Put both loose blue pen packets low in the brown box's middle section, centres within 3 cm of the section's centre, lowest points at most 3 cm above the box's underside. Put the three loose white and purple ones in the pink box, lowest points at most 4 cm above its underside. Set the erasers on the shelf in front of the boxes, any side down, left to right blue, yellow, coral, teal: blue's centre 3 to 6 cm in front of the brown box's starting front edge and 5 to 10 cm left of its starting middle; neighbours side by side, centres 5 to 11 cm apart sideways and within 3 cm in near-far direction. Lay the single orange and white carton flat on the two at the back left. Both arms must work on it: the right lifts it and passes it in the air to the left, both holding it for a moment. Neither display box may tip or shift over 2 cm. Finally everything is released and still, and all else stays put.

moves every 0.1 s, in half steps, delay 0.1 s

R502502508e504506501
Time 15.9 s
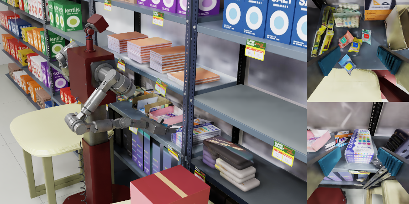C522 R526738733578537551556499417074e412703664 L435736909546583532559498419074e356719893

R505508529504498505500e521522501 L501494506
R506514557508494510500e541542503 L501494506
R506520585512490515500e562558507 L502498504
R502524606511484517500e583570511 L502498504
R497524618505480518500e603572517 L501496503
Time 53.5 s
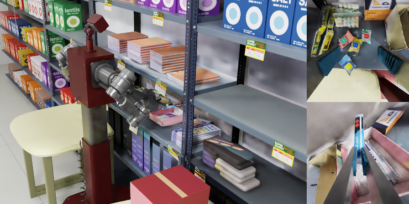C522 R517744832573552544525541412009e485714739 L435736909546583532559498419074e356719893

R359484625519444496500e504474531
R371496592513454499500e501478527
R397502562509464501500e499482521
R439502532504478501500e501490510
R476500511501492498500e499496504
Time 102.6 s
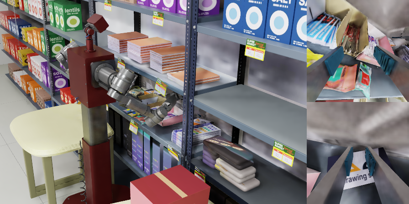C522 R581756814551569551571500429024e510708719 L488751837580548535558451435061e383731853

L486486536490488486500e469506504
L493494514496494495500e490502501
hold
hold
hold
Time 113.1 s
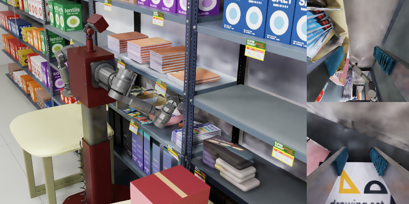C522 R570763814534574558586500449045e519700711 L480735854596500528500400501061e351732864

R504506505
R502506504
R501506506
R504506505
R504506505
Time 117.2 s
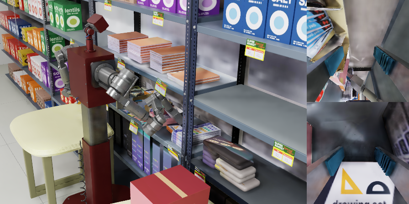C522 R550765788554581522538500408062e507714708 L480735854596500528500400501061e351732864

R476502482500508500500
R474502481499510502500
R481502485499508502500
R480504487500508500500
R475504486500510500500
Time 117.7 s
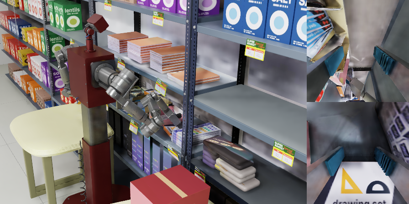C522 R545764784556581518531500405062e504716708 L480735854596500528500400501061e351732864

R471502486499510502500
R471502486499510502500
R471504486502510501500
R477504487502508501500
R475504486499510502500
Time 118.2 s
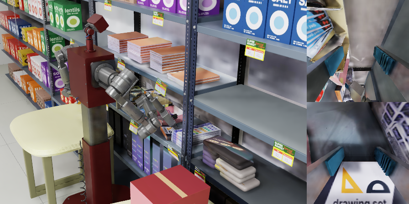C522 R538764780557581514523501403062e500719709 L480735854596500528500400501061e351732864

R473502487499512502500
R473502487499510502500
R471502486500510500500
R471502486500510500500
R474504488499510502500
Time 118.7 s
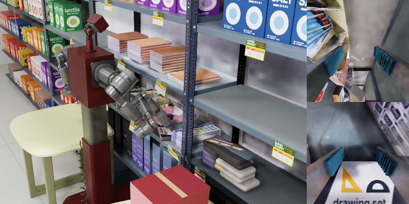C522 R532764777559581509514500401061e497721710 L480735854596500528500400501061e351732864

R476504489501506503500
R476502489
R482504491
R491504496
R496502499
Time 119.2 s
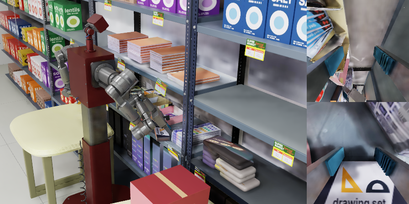C522 R527764775558581507511501401061e494722711 L480735854596500528500400501061e351732864

R503494499
R510488499
R508480498
R503472499
R500472500
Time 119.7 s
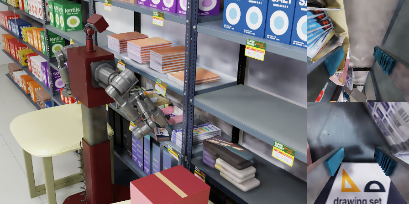C522 R528762775557582506510500401061e495721712 L480735854596500528500400501061e351732864

R499472502
R500476500
R500488500
hold
hold
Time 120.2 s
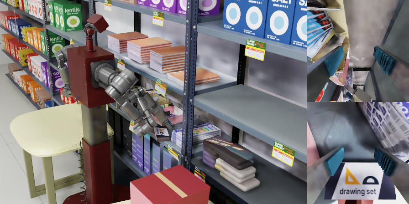C522 R528757775557582506510500401061e496720714 L480735854596500528500400501061e351732864

hold
R501498498498498496500e500500500
R507496497493492488500e499500497
R516494494485482479500e502500494
R522490493477474469500e502500489
R520484494470466461500e502502487
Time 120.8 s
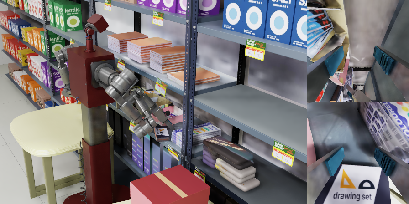C522 R530755774568573506522488403061e496721712 L480735854596500528500400501061e351732864

R516480498466460457500e503502485
R505476503462456449500e502502482
R492474509458452447500e500504481
R474474514457446446500e501504477
R457476518457446446500e500504474
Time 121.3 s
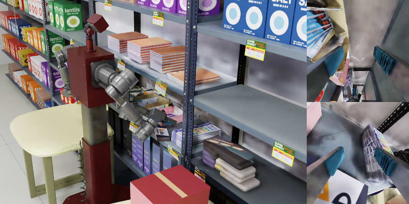C522 R531749775589543517541445428061e496721709 L480735854596500528500400501061e351732864

R438484519457444446500e499504476
R420490517460444448500e499504476
R408496509463446450500e498504475
R401502502467448455500e498504475
R401506498473454461500e496504476
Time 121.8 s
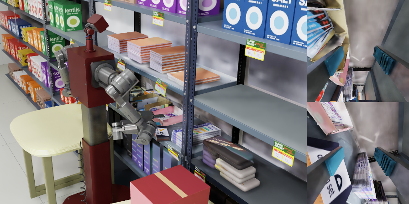C522 R508746779582511556526405480061e496722702 L480735854596500528500400501061e351732864

R408508490477460469500e497504479
R421508486483466475500e499502483
R441506488489474481500e499502487
R464504493493486488500e500500493
R486502496498494496500e499500497
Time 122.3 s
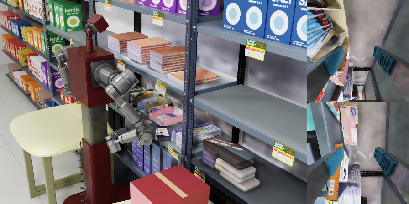C522 R490748777566504575507400499061e496723698 L480735854596500528500400501061e351732864

R497500498
hold
hold
hold
R509510487e500500486
R533534452502502497500e503494447
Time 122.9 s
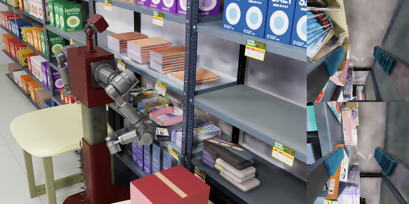C522 R491748776565504576507400499061e496722693 L480735854596500528500400501061e351732864

R555560412500500493500e504486410
R560574386495496492500e504474391
R552568384492492495500e502470398
R531546415491494496500e500476433
R511518464495498497500e499490473
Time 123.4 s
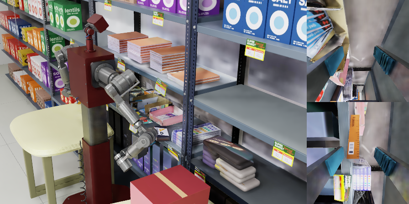C522 R504764750563504578502400503061e497718675 L480735854596500528500400501061e351732864

R502502494
hold
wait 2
R512504518e503498502
R537508550e511498509
R543506554e512496510
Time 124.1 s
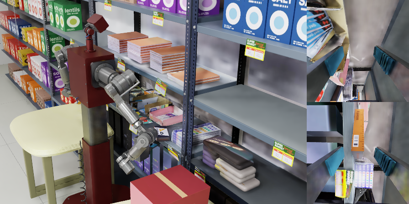C522 R506765753562504578502400503061e497717673 L480735854596500528500400501061e351732864

R523500527e508496505
R504500505
hold
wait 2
R500500500500498500495
R500500500500498500495
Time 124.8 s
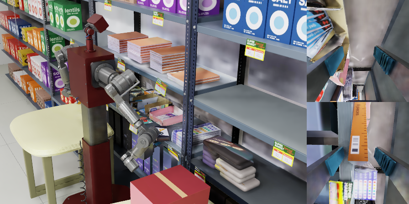C522 R510766758562503578502400503060e498716674 L480735854596500528500400501061e351732864

R499500502500500500493
R500500500500500500493
R500500500500500500493
R500500500500500500493
R500500500500500500493
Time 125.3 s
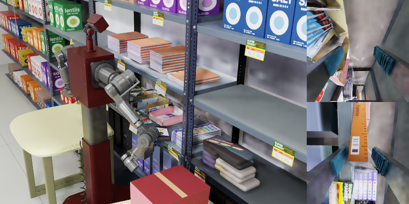C522 R510766758562503578502400503049e498716674 L480735854596500528500400501061e351732864

R500500500500500500493
R500500500500500500493
R500500500500500500493
R500500500500500500493
R500500500500500500493
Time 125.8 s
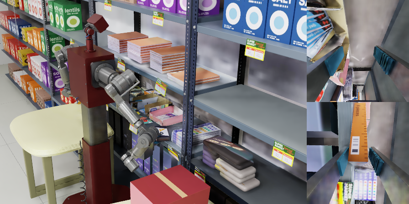C522 R510766758562503578502400503038e498716674 L480735854596500528500400501061e351732864

R500500500500500500493
R500500500500500500493
R500500500500500500493
R500500500500500500493
R500500500500500500493
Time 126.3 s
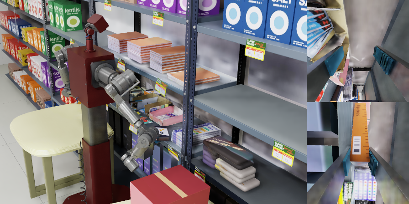C522 R510766758562503578502400503027e498716674 L480735854596500528500400501061e351732864

R500500500500500500495
R500500500500500500495
R500488500500500500506
R500476500
R501472498
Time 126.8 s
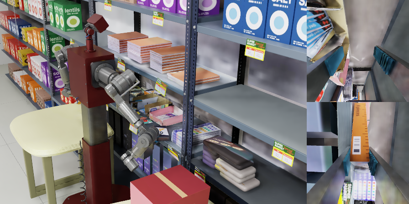C522 R510764758562504579502400504027e499716674 L480735854596500528500400501061e351732864

R501472498
R502470501
R502470501
R500476500
R500476500
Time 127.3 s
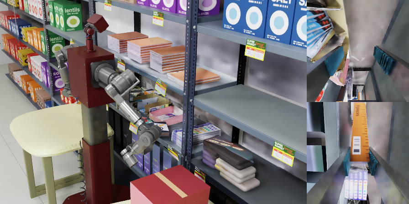C522 R510757758562504579502400504027e501712670 L480735854596500528500400501061e351732864

R500472500
R501472498
R501472498
R500472500
R500472500
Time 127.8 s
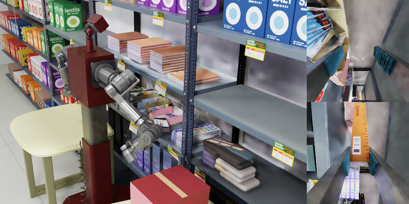C522 R510749758562504579502400504027e503709667 L480735854596500528500400501061e351732864

R500474500
R502486501
hold
hold
hold
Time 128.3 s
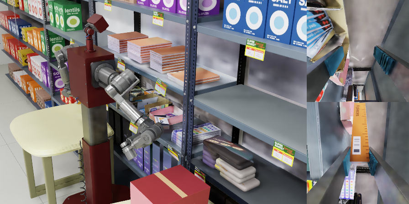C522 R510746758562504579502400504027e504709667 L480735854596500528500400501061e351732864

R497500512500498500500e499504504
R488500547502492497500e495514518
R476496592504486493500e489528536
R468490627506484494500e482540553
R463484648506482494500e475546565
R466474662505484492500e465550572
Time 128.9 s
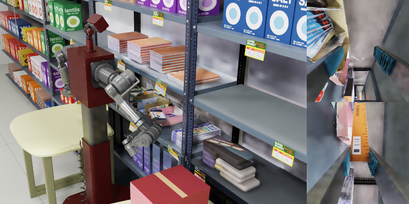C522 R504745784552498585496400500027e500715677 L480735854596500528500400501061e351732864

R473466662506488494500e454550578
R482464653503492499500e447546578
R489466638501494503500e445538574
R498474616501496506500e445530567
R499482593499498509500e450522555
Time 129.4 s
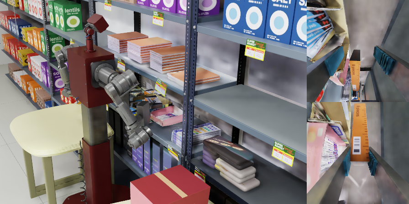C522 R501737820545496589494400498027e489725693 L480735854596500528500400501061e351732864

R501488565499500509500e461514541
R499492538500498507500e476508525
R500496512e491502506
hold
hold
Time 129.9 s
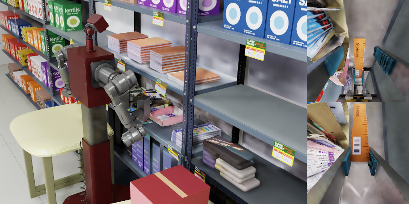C522 R501735831545499589499400499027e482728701 L480735854596500528500400501061e353732864

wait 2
L519500508e517502499
L557500523500496500500e553506496
L566496524500494500500e562506493
L534494510e534502496
L506498502
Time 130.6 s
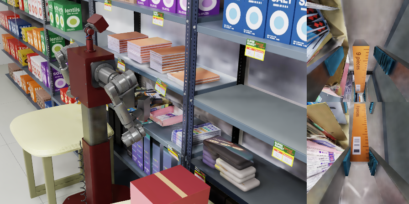C522 R501735831545499589499400499027e482728701 L489735858595500531500400500061e359733864

hold
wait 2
L500500500500500500495
L500500500500500500495
L500500500500500500493
L500500500500500500493
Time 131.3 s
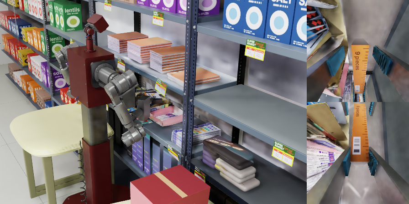C522 R501735831545499589499400499027e482728701 L490735858595500530500400500056e360733864

L500500500500500500493
L500500500500500500493
L500500500500500500493
L500500500500500500493
L500500500500500500493
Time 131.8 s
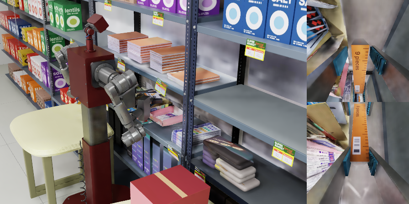C522 R501735831545499589499400499027e482728701 L490735858595500530500400500044e360733864

L500500500500500500493
L500500500500500500493
L500500500500500500493
L500500500500500500493
L500500500500500500493
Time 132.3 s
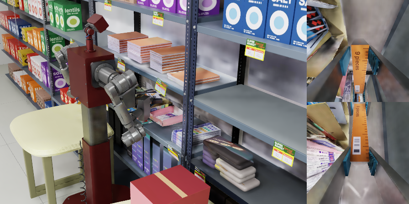C522 R501735831545499590499400499027e482728701 L490735858595500530500400500030e360733864

L500500500500500500493
L500500500500500500493
L500500500500500500495
L500500500500500500495
L500500500500500500506
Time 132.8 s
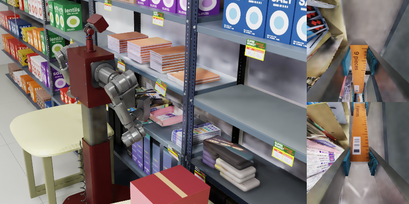C522 R501735831545499590499400500027e482728701 L490735858595500530500400500027e360733864

hold
hold
hold
R500500500500500500529
R499500502500500500529
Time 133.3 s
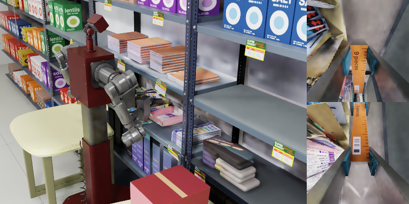C522 R501735831545499590499400499036e482728701 L490735858595500530500400500027e360733864

R499500502499500497511
hold
hold
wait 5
R507504486501502503500e497502486
R518512447502504504500e494502451
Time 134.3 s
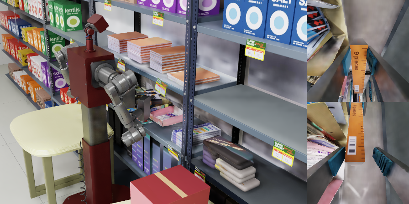C522 R501735830545498589499400499056e481728696 L490736858595501530501400500027e360733864

R530518403502504504500e492496406
R536516368502504504500e488486373
R531508350e484470356
R518498352497500498500e483454358
R506488370494498494500e486444374
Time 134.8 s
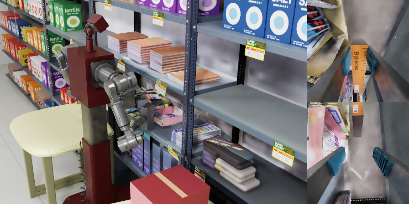C522 R508737801547497588502400496056e479724674 L490736858595501530501400500027e360733864

R497486405494496494500e491448408
R497490443496496495500e495464442
R497496479e500484478
hold
hold
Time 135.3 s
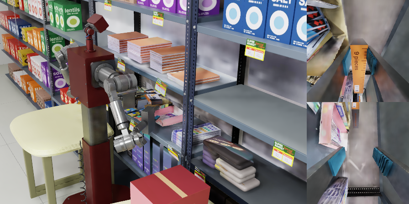C522 R508734784545498589499400499056e477715655 L490736858595501530501400500027e360732865

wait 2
L497472563502486497500e506496516
L487418670507460493500e518488550
L480406688507456493500e522484557
L489450591502480497500e512490529
L498490518
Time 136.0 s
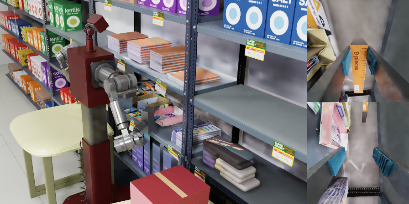C522 R508734784545498589499400499056e477715655 L487722886586495551497400496027e363731872

hold
hold
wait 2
L502518559497486505500e511498502
L497558680485460519500e533494512
L479584756474442526500e549488520
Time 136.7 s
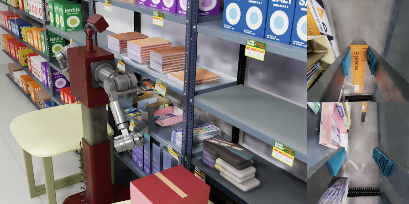C522 R508734784545498589499400499056e477715655 L488728903579504562505400501027e365730873

L469566702474454519500e541488517
L484526583488482507500e518494509
L498504513
hold
hold
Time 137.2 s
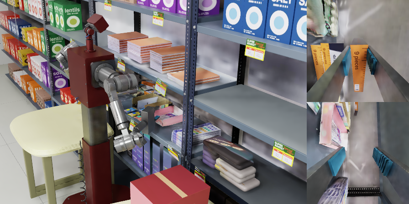C522 R508734784545498589499400499056e477715655 L483737929564518575512402513027e371728876

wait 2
L501516498498498499500e503498502
L505546496497496501500e511496509
L504562498499496502500e515492517
L502546501503496499500e512494515
L499518502e506498506
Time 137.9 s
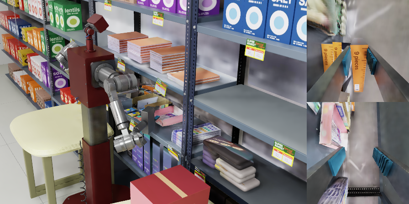C522 R508734784545498589499400499056e477715655 L484746928562519577511402515027e373728878

hold
hold
hold
hold
L500500500500500500540
L499500502500500500540
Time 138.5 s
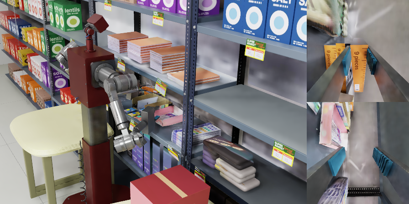C522 R508734784545498589499400499056e477715655 L483747929561518577511402514048e373727878

L500500500500500500525
L500500500500500500507
hold
hold
hold
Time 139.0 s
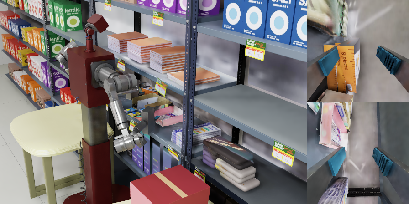C522 R508734784545498589499400499056e477715655 L483747929561518577511402514073e373728878

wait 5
L478508471e480508490
L436520418e445520464
L427520410e437520457
L461512453e465510477
L491504492
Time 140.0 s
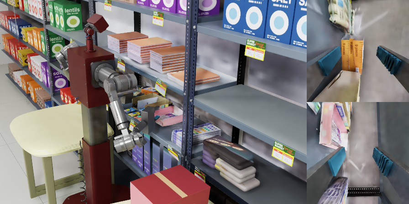C522 R508734784545498589499400499056e477715655 L473750915561517577511402514073e365730873

hold
hold
hold
hold
hold
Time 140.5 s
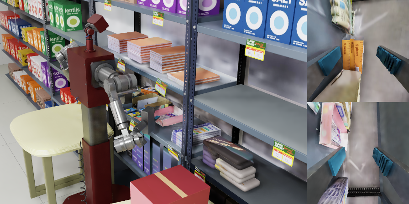C522 R508734784545498589499400499056e477715655 L473750915561517577511402514073e364731872

hold
hold
hold
hold
hold
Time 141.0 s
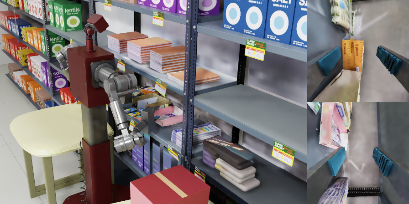C522 R508734784545498589499400499056e477715655 L473750915561517577511402514073e364731872

hold
hold
hold
hold
hold
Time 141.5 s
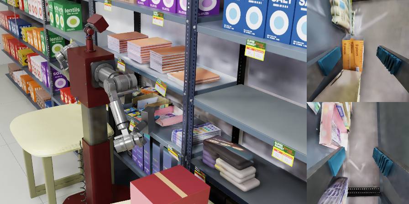C522 R508734784545498589499400499056e477715655 L473750915561517577511402514073e364731872

done
